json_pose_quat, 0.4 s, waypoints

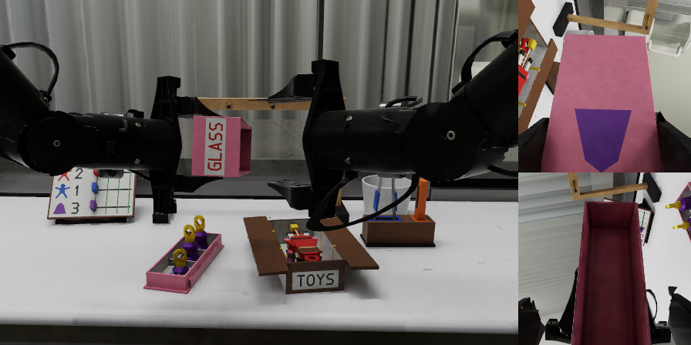R 259 -68 224, 75 64 -14, -19 1 -98, 88. L 320 18 202, 74 -64 -19, 23 -2 97, 65. Camera -271 -71 323, 97 5 -25, 5 -100 0
{"right": {"position": [0.259, -0.068, 0.224], "rotation": [0.611, -0.664, 0.360, -0.236], "gripper": 0.088}, "left": {"position": [0.320, 0.018, 0.202], "rotation": [0.595, 0.678, 0.366, 0.228], "gripper": 0.065}}

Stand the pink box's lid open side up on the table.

{"right": {"rotation": [0.610, -0.665, 0.360, -0.236]}, "left": {"position": [0.323, 0.015, 0.211], "rotation": [0.613, 0.664, 0.359, 0.233], "gripper": 0.061}}
